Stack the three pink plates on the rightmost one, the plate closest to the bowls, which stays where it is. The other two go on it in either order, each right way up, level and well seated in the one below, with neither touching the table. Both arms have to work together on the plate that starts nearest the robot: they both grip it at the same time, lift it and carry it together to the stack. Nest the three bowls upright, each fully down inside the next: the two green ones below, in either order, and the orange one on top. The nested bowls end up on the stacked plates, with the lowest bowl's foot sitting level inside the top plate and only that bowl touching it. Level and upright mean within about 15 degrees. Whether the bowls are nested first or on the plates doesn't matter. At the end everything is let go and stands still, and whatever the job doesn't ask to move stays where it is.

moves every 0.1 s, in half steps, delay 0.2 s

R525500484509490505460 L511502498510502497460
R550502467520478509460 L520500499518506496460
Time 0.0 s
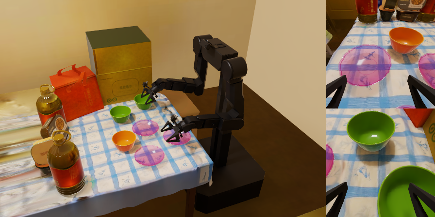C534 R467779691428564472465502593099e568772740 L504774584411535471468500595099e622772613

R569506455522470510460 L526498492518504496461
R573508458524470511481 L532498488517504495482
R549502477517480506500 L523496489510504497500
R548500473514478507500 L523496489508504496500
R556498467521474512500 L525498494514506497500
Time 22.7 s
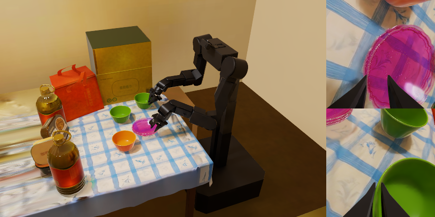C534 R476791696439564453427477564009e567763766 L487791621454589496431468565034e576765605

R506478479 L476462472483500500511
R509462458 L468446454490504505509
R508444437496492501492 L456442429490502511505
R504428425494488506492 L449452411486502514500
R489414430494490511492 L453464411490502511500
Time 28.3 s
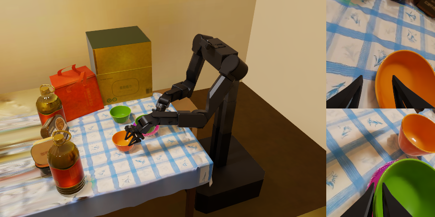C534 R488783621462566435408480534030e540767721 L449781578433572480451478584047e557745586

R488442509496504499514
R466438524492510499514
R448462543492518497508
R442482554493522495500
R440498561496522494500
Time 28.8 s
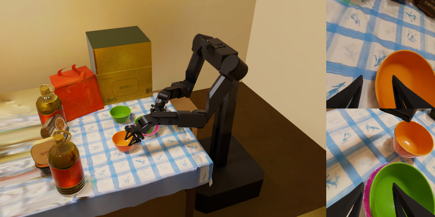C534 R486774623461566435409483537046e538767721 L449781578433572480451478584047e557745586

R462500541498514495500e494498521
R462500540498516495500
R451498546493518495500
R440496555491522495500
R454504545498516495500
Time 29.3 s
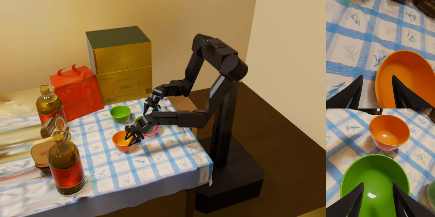C534 R475772634455564438414489551047e537766726 L449781578433572480451478584047e557745586

R458504540498516495500
R450504546496520494500
R440506559495522492500
R457506544498516493500
R455506543498516495500
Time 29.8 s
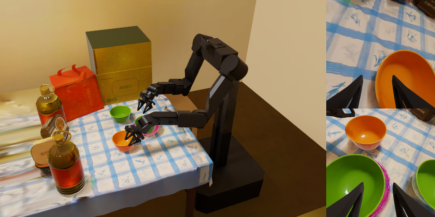C534 R463770646448563442424496565047e537766729 L449781578433572480451478584047e557745586

R450506546494518494500
R440508561495524492500
R456508546498518493500
R460508541496516492500
R452508544495518492500
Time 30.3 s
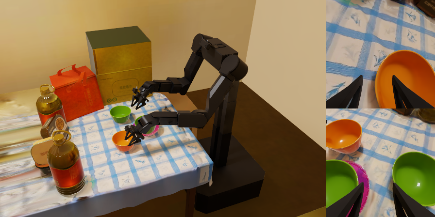C534 R451769656442562448434501575047e535765731 L449781578433572480451478584047e557745586

R440506559495522492500
R458506545496516494500
R459508543496516494500
R453512547495518492500
R440508559493522491500
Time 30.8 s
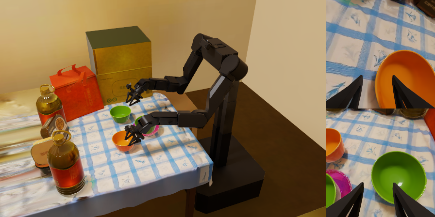C534 R442769665438562452444508583047e531763732 L449781578433572480451478584047e557745586

R456506546496516492500
R460510545496516492500
R455514548495518492500
R445514559493522489500
R458510545496516492500
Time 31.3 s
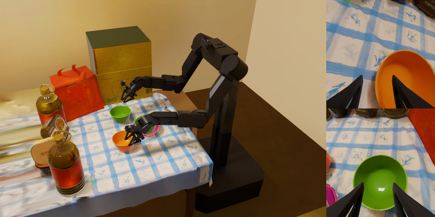C534 R430769675434563458457516589047e528761732 L449781578433572480451478584047e557745586

R467522533496514494500
R473536528496516492500
R475542529495516490500
R479532518496512492500
R484524514498508493500
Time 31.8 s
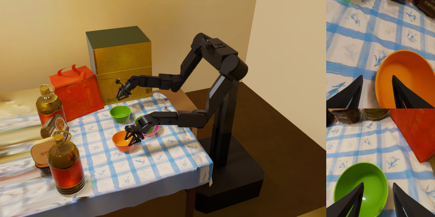C534 R421772684431563464470521593047e524759732 L449781578433572480451478584047e557745586

R494526506498504495500
R499528502
R505532498
R506532496
R508532495
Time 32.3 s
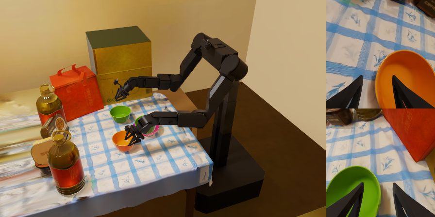C534 R418774686430563466474522594047e523758731 L449781578433572480451478584047e557745586

R509536493
R509530493
R512528491500500494500
R512524491
R512522491
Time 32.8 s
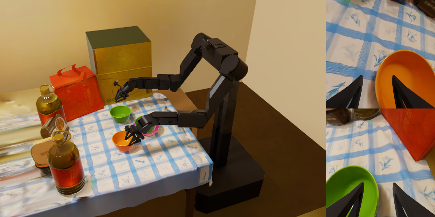C534 R417776687430563467475522594047e523758731 L449781578433572480451478584047e557745586

R512522491
R511522493
R508516495
R504512499
R504508501
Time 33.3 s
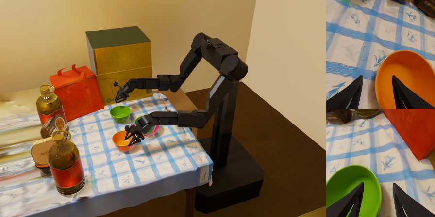C534 R418777685431564466475523594047e523758730 L449781578433572480451478584047e557745586

R504508501
R504506499
R504506501
R504504501
hold
hold
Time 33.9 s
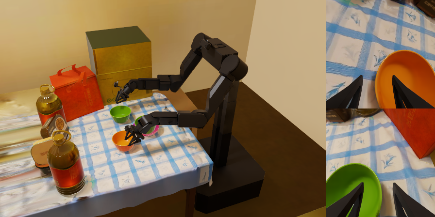C534 R419779685431564466475523594047e523758730 L449781578433572480451478584047e557745586

hold
R499522497
R497546497
R503562492
R508560490
R506544489501498496483
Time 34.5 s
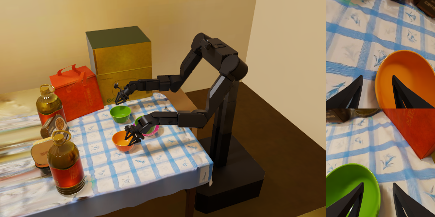C534 R418782685430563466476523594047e523758730 L449781578433572480451478584047e557745586

R505534491501498498483
R501522496501500498472
R501514496501500498482
R501506496503500499479
R501506498503498499490
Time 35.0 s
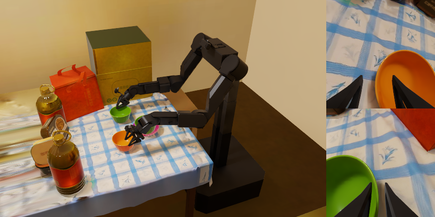C534 R418790684431564466476524594015e524759729 L449781578433572480451478584047e557745586

R501502498502498501492
R500502500503500499492
R500500500503500499492
R500496500
R509476493
R516454485500498500492
R524424468497488503492
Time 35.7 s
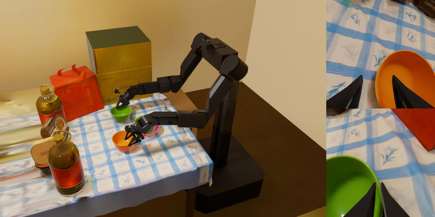C534 R419790684431565467476524594008e524759729 L449781578433572480451478584047e557745586

R524398456496480505492
R521378452495480509492
R525376449495480509492
R536388441495478509493
R549400430493476508493
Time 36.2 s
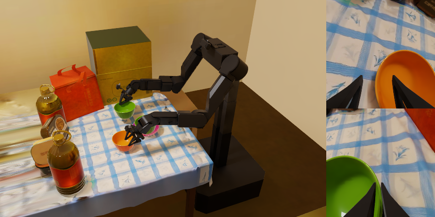C534 R426777677439568460467524591008e526760728 L449781578433572480451478584047e557745586

R551422429493478508493
R549442435493482508493
R548462445496486505493
R554478445497486503493
R556484444497484503493
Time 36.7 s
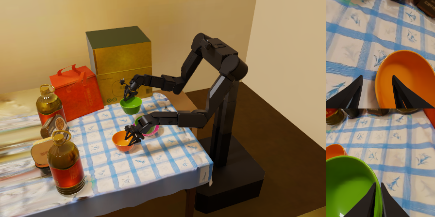C534 R439761662446566448451526583008e527761724 L449781578433572480451478584047e557745586

R554486445496484501493
R553492447497484501493
R551496448495484502493
R547502451495486502493
R536502466497490501493
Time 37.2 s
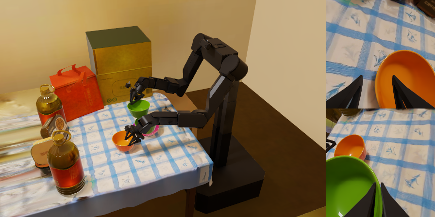C534 R451762650453566441441527576008e531763720 L449781578433572480451478584047e557745586

R521504476497492501493e499500508
R511506483497494503493e495498515
R508514490501494503493
R501520504502496501493
R501520503
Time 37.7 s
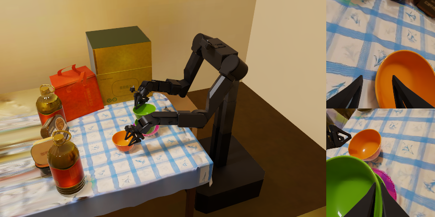C534 R457764642458564436436529571008e533764719 L449781578433572480451478584047e557745586

R502516501500496500493
R502514501
R501512503
R501512503502496501493
R501508503e492496516
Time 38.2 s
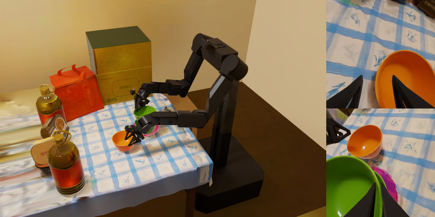C534 R458768641460564434434530569008e534765721 L449781578433572480451478584047e557745586

R496502505
R495496509
R494492506
R494492504
R494492504
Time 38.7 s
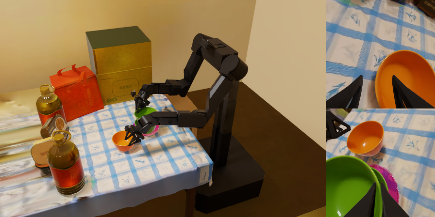C534 R459770641461565434433529568008e534765722 L449781578433572480451478584047e557745586

R494492504
R497494501
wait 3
R498518493502500501493 L496516499
R498540489504500499493 L491530497
R501550492506500496493 L494546500
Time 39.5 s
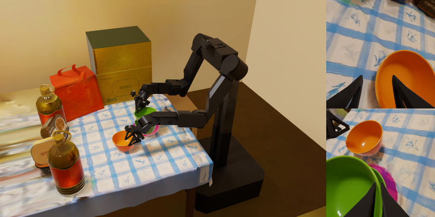C534 R459770641461564434433529568008e533764722 L448781578433571480451478585047e557745587

R502544494505500498493 L495550515
R502524494 L494542523505500498482
R503514497 L496534522505500498482
R503510497501500498528 L498520512505500498473
R505510498501500498528 L497512509504500499483
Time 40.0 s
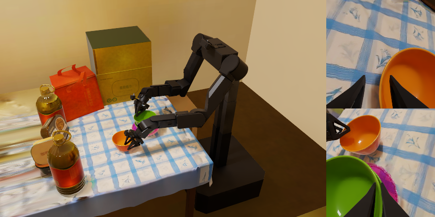C534 R458777640460565435433528569008e533764722 L447790577433571479451479585033e555745588

R500484500501500498521 L495504509502500501480
R494460504 L498504510503500499490
R479438516 L500506511503500499494
R465422526 L501506509503500499495
R465440528498502506500 L501506509503500499495
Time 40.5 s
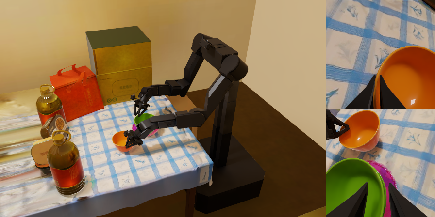C534 R459774640464568436433528568033e532764723 L446791578433571479451479585006e554745589

R462456540498504506500 L501504509
R467466545 L501502509
R452458561e467476539 L501500509
R458460545e469478532 L501500509
R461464543 L504486512
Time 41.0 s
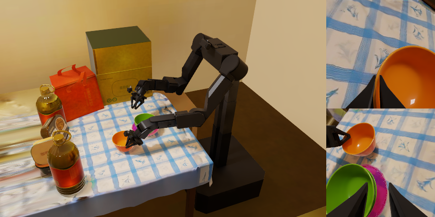C534 R453765648463567435433529568033e528761726 L446791578433571479451479584006e554745589

R467468545 L507472515
R456462558 L503454516
R460470547 L503466510498504506495
R477488522 L510458508497506503495
R496502501 L521448512498508499495
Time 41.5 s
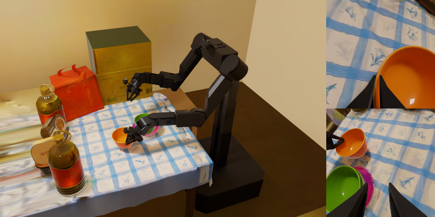C534 R443756661460565436433527569033e522757734 L446784581433572482451475584006e555745589

L516436508496508505495
Re493492508 L516426497494506506495
Re490492511 L520426499494506504495
L518426504496508505495
R494496506 L522426510496508505495
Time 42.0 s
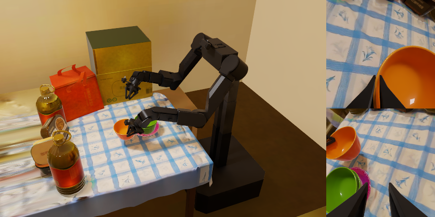C534 R443757661461566435433528569033e521756736 L449773586433573488455474585006e556745587

R497496503 L527426514494508506495
L524430515494508506495
L532440524495508507495
L542450532496508505495e522516497
L543458533496508505495e523518500
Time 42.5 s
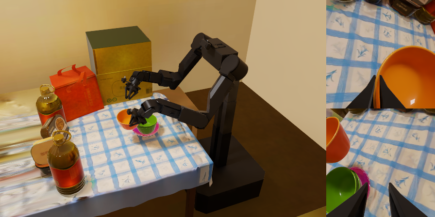C534 R443756662461566436433528569033e520755737 L454757593432573494462472588006e559745584

Re493492512 L546482542499508504495
Re493492512 L551492548499508504495
L551498548499508504495
L549516547497508503495
L545526542497508501495
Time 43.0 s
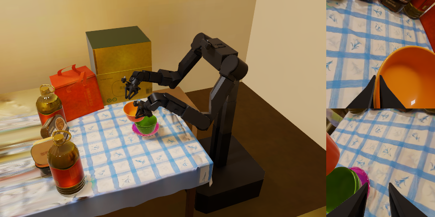C534 R443756662461566436433528569033e519754738 L463752603430572498467471590006e562748585

L543530539499508502495
L532518524
L522518514
L516518508497502503495
L518526509
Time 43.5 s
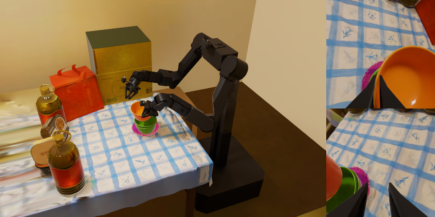C534 R443756662461566436433528569033e519754738 L470758612430571502472470591006e569754588

Re495492509 L518524509498504499495
Re494492511 L514518507
R498500506 L514514503
R498498506 L515518505
L515520505498504499495
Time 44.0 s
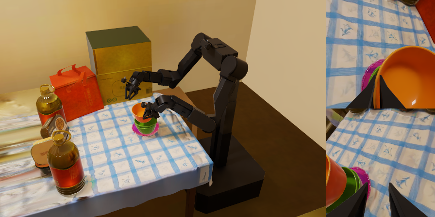C534 R443757661461566436433528569033e519753739 L472762613429571502473471592006e572756589

L513518505
L512512502
L512510502
L511508500
L511506500
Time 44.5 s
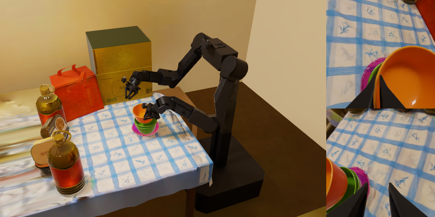C534 R443756662461566436433527569033e518753739 L473764614429571502474471592006e573757589

L511506500
L508502503
L504500499
L501498496
L502500494
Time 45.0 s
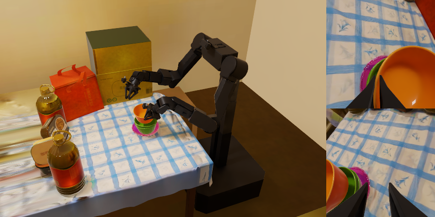C534 R443756662461566436433528569033e518753740 L474765615430571503475471592006e574758589

L502500494
hold
hold
hold
hold
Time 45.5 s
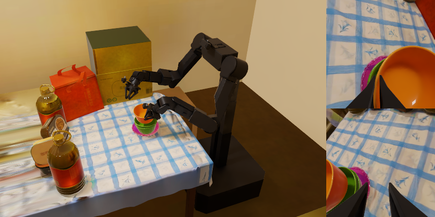C534 R443756662461566436433528569033e518753740 L474765614429571503475471592006e574758589

L502528501497500497495
L501556503493500495495
L504568501495500492495
L504566499499498491495
L498534499
L497516501
L497508503501500498530
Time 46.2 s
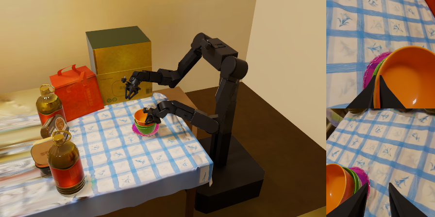C534 R443756662461566436433528569033e518753740 L475775614431572500474475593006e577759590

L497508503501500498530
L497484497501500498523
L496458492501500498505
L496438482
L492424469499500508500
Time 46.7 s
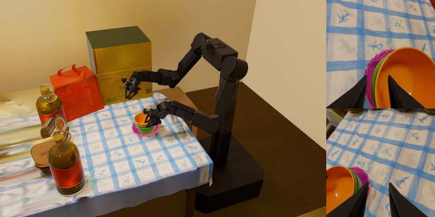C534 R443756662461566436433528569033e518753740 L476775615434575502474475593034e577759589

L499422449497498508500
L507424434498498506500
L510422425498498506500
L513424422498496506500
L502446452498498506500
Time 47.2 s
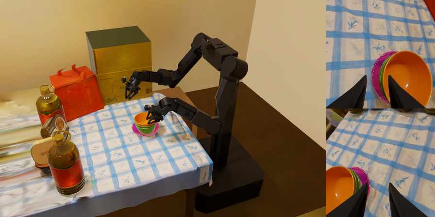C534 R443756662461566436433528569033e518753740 L480762605434575501474475593034e578755582

L494468481
L489484500
L490486503
L490486503
L490486503
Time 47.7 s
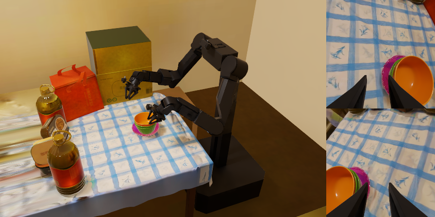C534 R443756662461566436433528569033e518753740 L481757598432574500473476593034e580752576

L491488501
L496494501
hold
hold
hold
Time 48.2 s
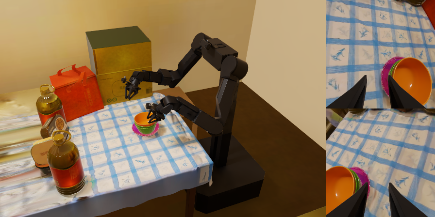C534 R443756662461566436433528569033e518753740 L480755598432573500474476593034e579751576

hold
hold
hold
hold
hold
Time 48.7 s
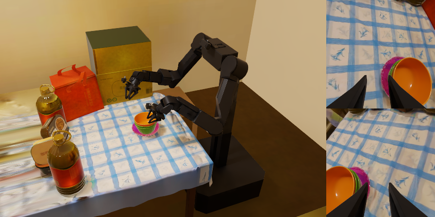C534 R443756662461566436433528569033e518753740 L480755598432573500474476593034e579751576

hold
hold
hold
hold
hold
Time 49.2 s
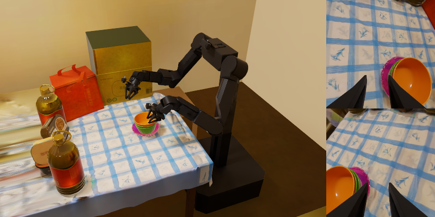C534 R443756662461566436433528569033e518753740 L480755598432573500474476593034e579751576

done
